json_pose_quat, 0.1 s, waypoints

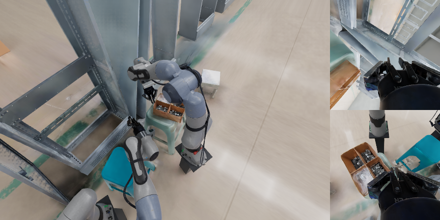R 432 -326 191, -59 7 -81, 5 100 5, 14. L 354 -101 249, 98 -6 -20, 21 51 84, 38. Camera -227 20 1208, 44 -31 -84, -58 -82 0
{"right": {"position": [0.432, -0.326, 0.191], "rotation": [0.310, -0.016, -0.950, -0.030], "gripper": 0.014}, "left": {"position": [0.354, -0.101, 0.249], "rotation": [0.559, 0.400, 0.665, 0.292], "gripper": 0.038}}

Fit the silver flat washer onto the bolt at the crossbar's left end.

{"right": {"position": [0.433, -0.283, 0.217], "rotation": [0.416, -0.139, -0.899, -0.017], "gripper": 0.000}, "left": {"position": [0.354, -0.101, 0.250], "rotation": [0.558, 0.397, 0.667, 0.294]}}
